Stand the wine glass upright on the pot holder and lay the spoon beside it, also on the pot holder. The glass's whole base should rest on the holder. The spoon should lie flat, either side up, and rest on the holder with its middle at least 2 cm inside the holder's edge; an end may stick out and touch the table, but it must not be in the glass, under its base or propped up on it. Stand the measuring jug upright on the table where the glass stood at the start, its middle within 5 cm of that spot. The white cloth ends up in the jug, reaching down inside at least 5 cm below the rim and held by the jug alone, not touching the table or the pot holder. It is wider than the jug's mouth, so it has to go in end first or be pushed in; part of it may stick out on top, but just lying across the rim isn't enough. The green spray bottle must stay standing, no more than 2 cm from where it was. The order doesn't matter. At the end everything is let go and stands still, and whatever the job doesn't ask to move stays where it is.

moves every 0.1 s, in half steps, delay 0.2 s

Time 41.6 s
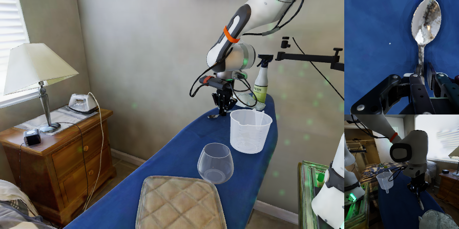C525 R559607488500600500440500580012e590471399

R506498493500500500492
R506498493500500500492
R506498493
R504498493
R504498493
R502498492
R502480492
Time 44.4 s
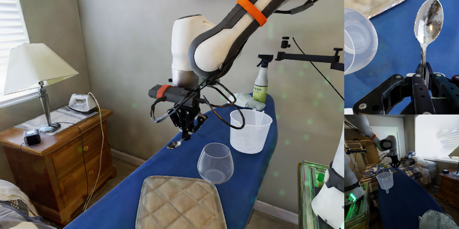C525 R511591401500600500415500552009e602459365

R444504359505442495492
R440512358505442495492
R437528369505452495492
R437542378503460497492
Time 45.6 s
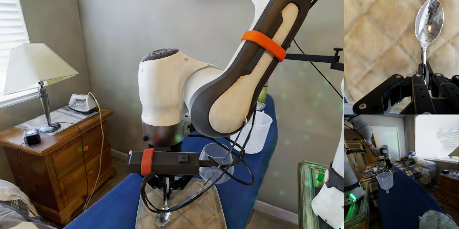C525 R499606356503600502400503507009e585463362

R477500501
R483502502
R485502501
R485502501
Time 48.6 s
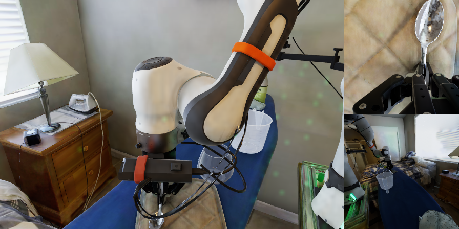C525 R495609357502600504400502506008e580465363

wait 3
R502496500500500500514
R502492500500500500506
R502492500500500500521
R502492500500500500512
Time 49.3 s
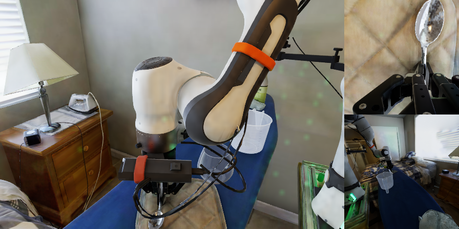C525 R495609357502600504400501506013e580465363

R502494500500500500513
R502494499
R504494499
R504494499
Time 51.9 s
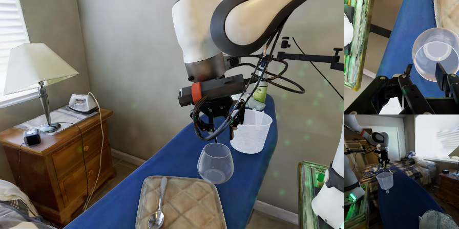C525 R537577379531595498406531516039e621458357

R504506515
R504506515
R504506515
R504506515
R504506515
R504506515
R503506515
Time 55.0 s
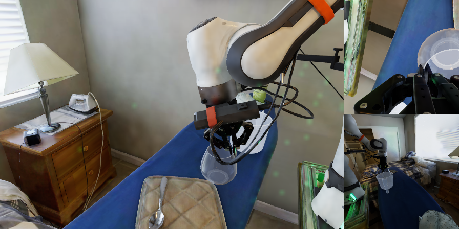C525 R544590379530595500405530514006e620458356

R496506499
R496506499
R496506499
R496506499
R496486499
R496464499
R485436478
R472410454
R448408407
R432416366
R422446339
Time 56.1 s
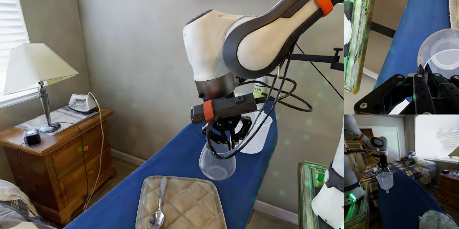C525 R542584378531595500406530515006e621458355

R420476330
R431514354498502493495
R439542376496502491495
R456552419494504492495
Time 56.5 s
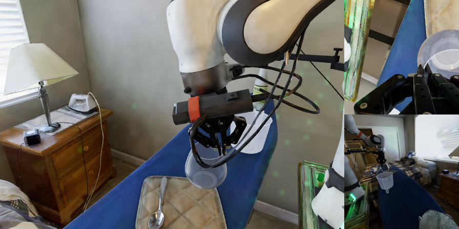C525 R531578358528596502405527515006e618458354

R469552449493504494495
R480532471495504497495
R487510478
R488494481
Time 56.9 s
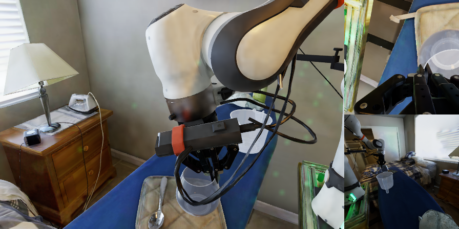C525 R526586348531595501406530514006e607458355

R488486483
R490486483
R492486484
R492488484
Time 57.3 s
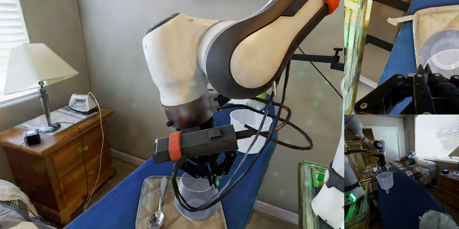C525 R525588347531595501406531514006e604459356

R492488484
R492488484
R492488484
R492488484
R496490485
R499492485
R502494490
R504496493
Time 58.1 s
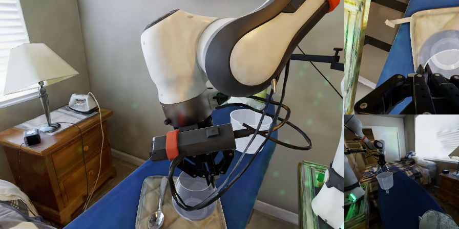C525 R524587346530595501406530515006e604459356

R505496495
R505496495
R505496495
R505496495
R505496495
R505496495
R505498497
R504498499
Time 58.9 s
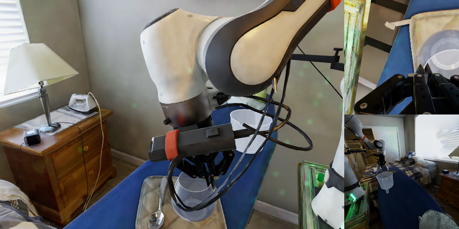C525 R524587345530595500406530515006e604459356

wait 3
R501504502
R502510500
R500512500
R500518500
R500520502
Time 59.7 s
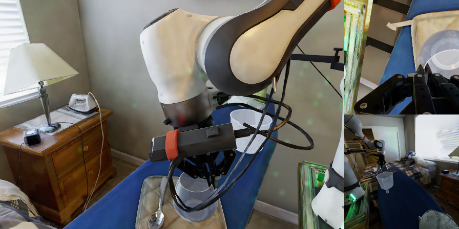C525 R524587345531595500406531515006e604459356

R498520501
R496520501
R495520503
R493520502
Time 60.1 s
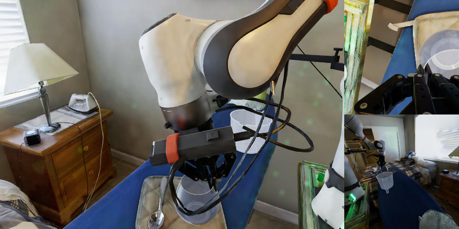C525 R525588345533595499407532515006e603459356

R493520502
R493520502
R493522502
R495524505
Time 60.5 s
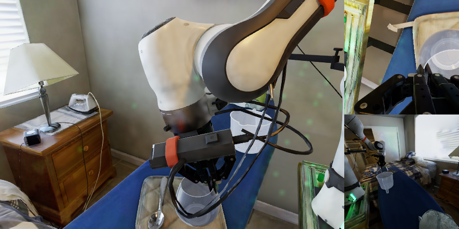C525 R525589345533594499407533515006e602459356

R495526505
R500500500500500500495
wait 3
R500500500500500500529
R500500500500500500529
R500500500500500500526
R502502500500500500517
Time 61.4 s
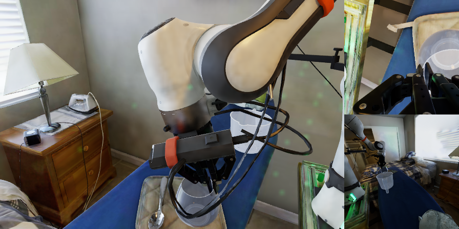C525 R525589345533594499407533515013e602459357

R502502500500500500507
hold
hold
hold
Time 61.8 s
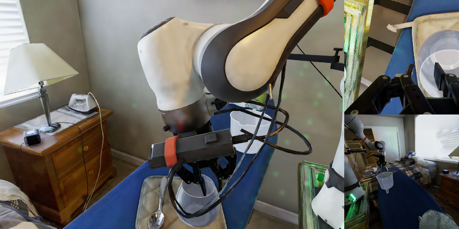C525 R525589345533594499407533515034e602459356

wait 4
R496482501
R489464502
R478434505
R471410507
R480408540
R493418570
R515440617
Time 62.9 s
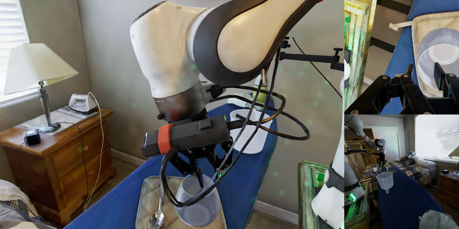C525 R522581345534594499407534516034e603459357

R529460653500496500500
R542476677501492496500
R554490684499488494500
R561500681499482487508
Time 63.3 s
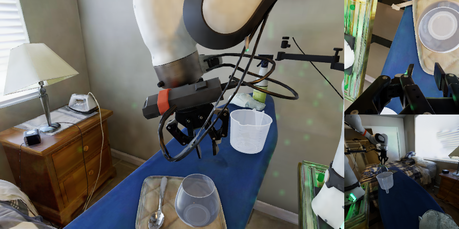C525 R522573356534594497407534517034e608458357

R562504678497478485508
R562508676495476480509
R559512675493474478500
R554514676492474475507
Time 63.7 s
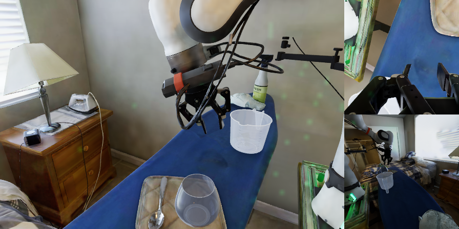C525 R531571386539592496409539510043e609458360

R547514678492474473505
R545516682492472473507
R542516683491472471500
R544518684491472471507
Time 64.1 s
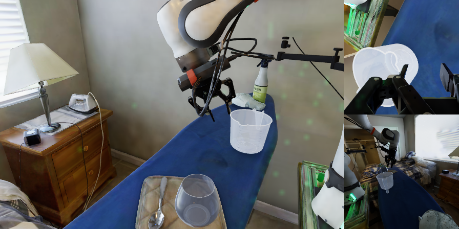C525 R540573408548588497412548500050e605458365

R544518684491474471500
R544518684491474471507
R544518684489474470500
R544518685489472470500
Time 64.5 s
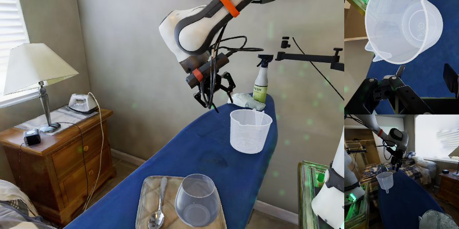C525 R549575436560580499420559487059e594462375

R546520686489472470500
R545522688489474470500
R546524686489474470500
R545526688488474472500
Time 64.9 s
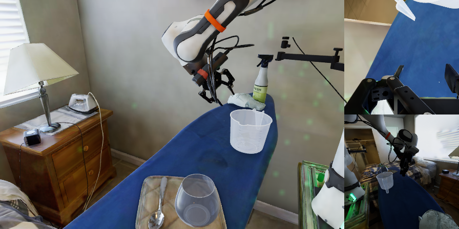C525 R557577458568573502429566476062e585467385

R547526688490474473500
R547530686492478475500
R546536684493480480500
R542544667495484486500
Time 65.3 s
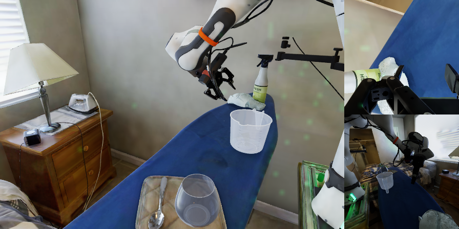C525 R567581486577564506442574465062e576477398

R538552649496488491500
R528552614498490493500
R519550583499490496500
R505536557500490498500
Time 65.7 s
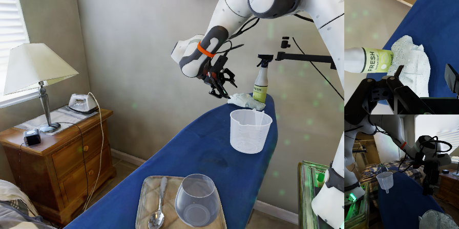C525 R575586506581559507448576461062e572488408

R496522540500490498500
R494510532500490498500
R495504528500490500500
R498504526500490500500
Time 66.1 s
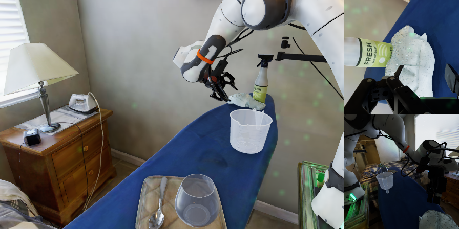C525 R577591511581558507449577461062e571494413

R498506524500490500500
R498506524498490500500
R499506522498490500500
R499506522500490498500
R501506523500490498500
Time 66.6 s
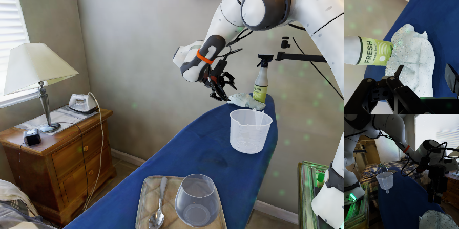C525 R576591512581558507449576461062e571494413

R501506523500490498500
R499508522500492500500
R499508522500492500500
R499508522500492500500
R499508522500492500500
R499508522500492500500
R501508521500492500500
R501508515498494500500
R500506508
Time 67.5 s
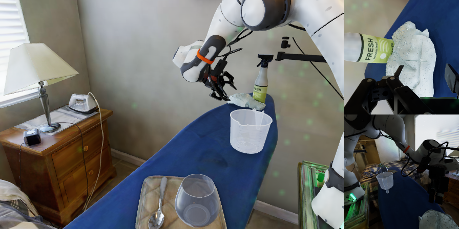C525 R576590513581558509450577460062e571494413

R499504506
R497502503
R497502503
hold
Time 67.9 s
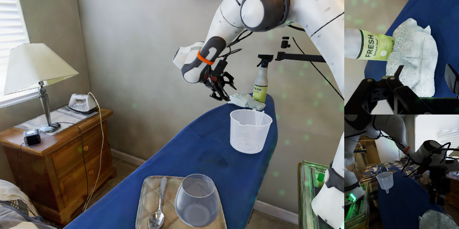C525 R576591514581558510451577459062e571495414

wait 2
R506512510500502500500
R512522517
R518534521
R521542524500504500500
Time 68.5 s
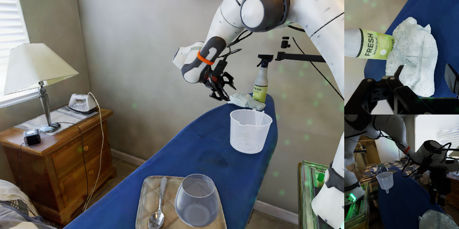C525 R577592515581558510451576458062e571496414

R520542521
R518540519
R509528513
R502514507
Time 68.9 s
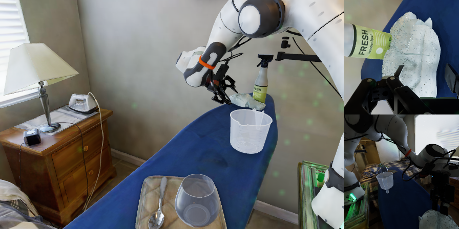C525 R580596518581557509450576459062e571499417

R495502503502500500484
R490498498502500500484
R491498496502500500472
R490502489500502500482
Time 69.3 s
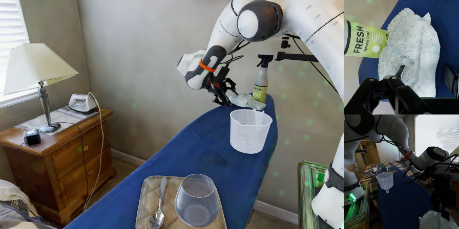C525 R581600519581557509451577459059e571501419

R489502487500502500468
R487502485500502500476
R492504484498502500472
R496506483498502500477
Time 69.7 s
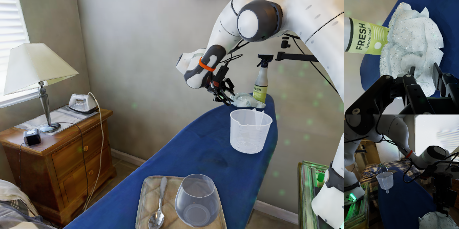C525 R580599520581558510450577459026e571501419

R496504483498502500478
R496504483498502500478
R496504483
R498504483
R498504483
R498504483
R498504483
R498504483
R498504483
R500504484
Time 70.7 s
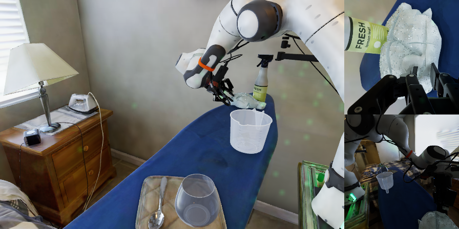C525 R579599520581558510450577459022e571501419

R501504486
R502504490
R504502491
R504502493
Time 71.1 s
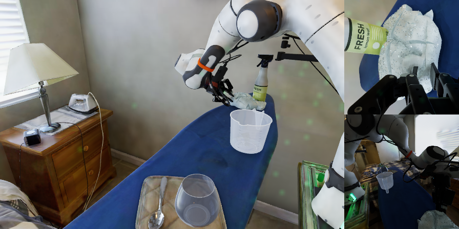C525 R579599519581557510451577459022e570501418

R504502493
R504502493
R504502493
R504502493
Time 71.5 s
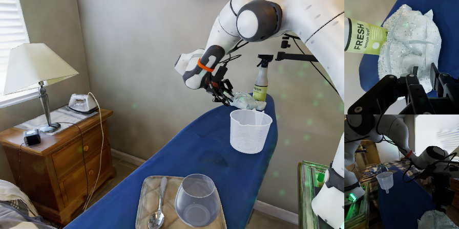C525 R579599519581557510451577458022e570501418

R504502493
R504502493
R503502495
R503500495
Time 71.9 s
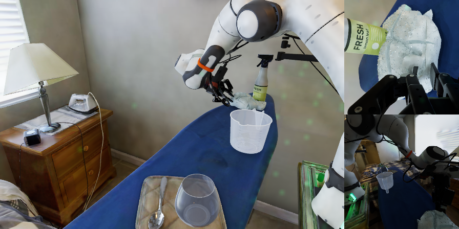C525 R579599519581557510451577459022e570501418

R503500495
R503500497
R503500497
R503500497
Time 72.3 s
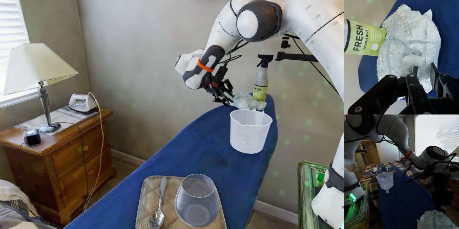C525 R579599519581557509451576459022e570501418

R496480491
R491462487
R478426478
R469394474
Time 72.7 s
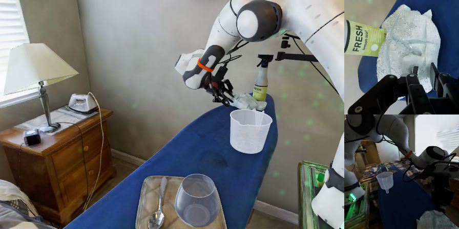C525 R579599518581558509450576459021e570501418

R462362460506500501484
R462344445509500504487
R468342420524504512487
R477348400537508517487
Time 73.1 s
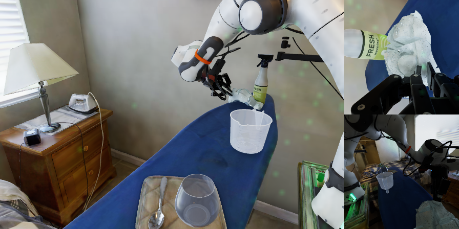C525 R574587514581558508450577460013e571495413

R488364386550512524490
R498376380555512526490
R503390379561512527490
R505398384565510528490
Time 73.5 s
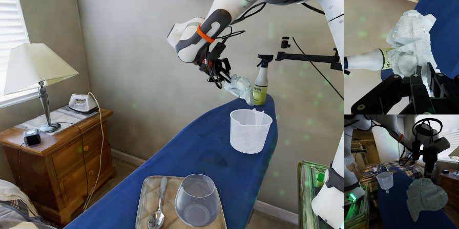C525 R568568500577563513441577477013e577479399

R505406386569508529490
R503408385569506531490
R499412385571506531490
R497412384571506531490
